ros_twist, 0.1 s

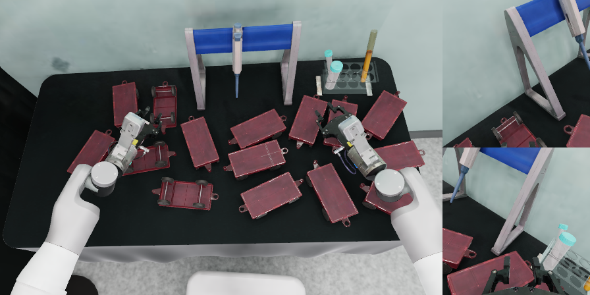R 583 -208 119, 87 46 -17, 49 -81 34, 32. L 579 281 101, 91 -27 -31, -37 -87 -34, 32. Camera 142 2 886, 39 8 -92, 5 -100 -7

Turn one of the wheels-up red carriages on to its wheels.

right_twist: {linear: {x: -0.004, y: 0.000, z: 0.004}, angular: {x: -0.05, y: 0.01, z: 0.10}}
right_gripper: {position: 0.031}
left_twist: {linear: {x: -0.008, y: 0.043, z: -0.014}, angular: {x: 0.01, y: 0.18, z: 0.02}}
left_gripper: {position: 0.031}
